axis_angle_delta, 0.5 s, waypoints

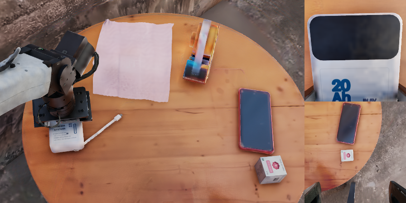R 277 -348 305, 44 4 -90, 2 -100 -3, 74. L 442 126 21, 24 5 -97, 14 -99 -1, 69. Camera 8 0 707, 57 -8 -82, -5 -100 7

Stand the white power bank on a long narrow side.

right position: 4.5 3.9 -1.4; rotation: 0.48 0.04 0.88 17.7; gripper: 7.3
left position: 0.7 -0.8 6.4; rotation: -0.06 -0.64 0.76 5.1; gripper: 2.7
